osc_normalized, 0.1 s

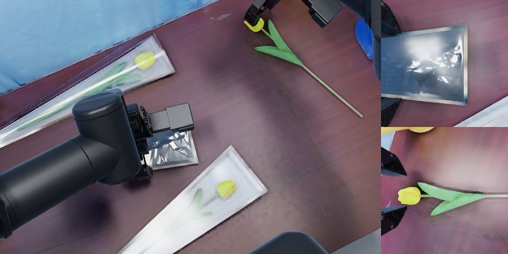R 557 -324 61, 10 4 -99, -36 93 0, 50. L 405 23 1, -3 -9 -100, -98 21 1, 96. Camera 162 28 1090, 22 -10 -97, -43 -90 0

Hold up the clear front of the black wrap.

[0.006, 0.004, -0.039, 0.000, 0.000, 0.000, 0.06, -0.001, 0.004, 0.058, -0.047, 0.011, -0.002, -0.56]
